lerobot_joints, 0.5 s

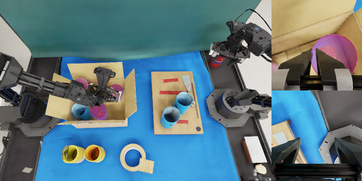R joints -64 -38 44 -4 81 46, 163 -410 183, 9 -3 -100, -34 -94 0, 59. L joints -4 6 36 53 51 -110, 102 117 81, 61 -20 -77, -34 -94 -2, 4. Camera -283 -5 817, 45 -1 -89, -4 -100 -1
{"right_j1.pos": -64.0, "right_j2.pos": -38.1, "right_j3.pos": 43.7, "right_j4.pos": -4.0, "right_j5.pos": 80.5, "right_j6.pos": 46.2, "right_grip.pos": 97, "left_j1.pos": -3.8, "left_j2.pos": 6.0, "left_j3.pos": 35.8, "left_j4.pos": 53.0, "left_j5.pos": 50.8, "left_j6.pos": -109.6, "left_grip.pos": 7}

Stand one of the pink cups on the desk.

{"right_j1.pos": -64.0, "right_j2.pos": -38.1, "right_j3.pos": 43.7, "right_j4.pos": -4.0, "right_j5.pos": 80.5, "right_j6.pos": 46.2, "right_grip.pos": 98, "left_j1.pos": -4.2, "left_j2.pos": -6.8, "left_j3.pos": 27.2, "left_j4.pos": 43.1, "left_j5.pos": 64.5, "left_j6.pos": -92.4, "left_grip.pos": 0}
